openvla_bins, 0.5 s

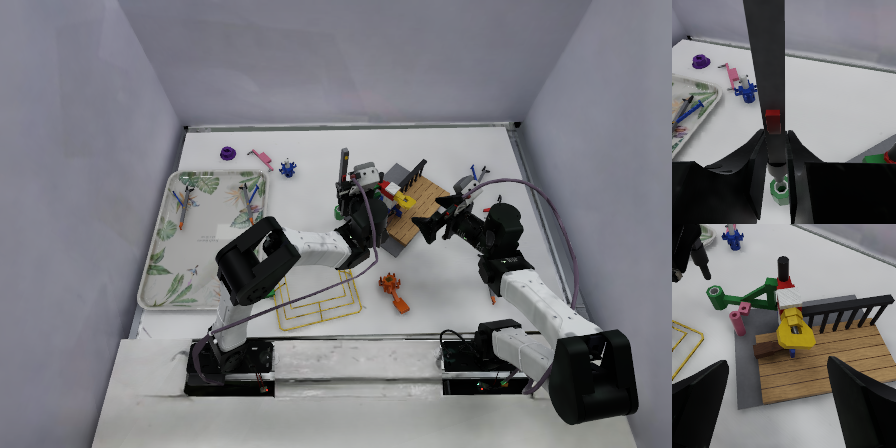R 224 -35 908, -64 -58 51, 76 -57 32, 82. L 17 -99 936, -37 -80 47, 93 -29 23, 14. Camera 959, 0 -50 -87

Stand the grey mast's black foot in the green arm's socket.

128 128 128 128 128 128 255 127 135 139 129 128 127 0
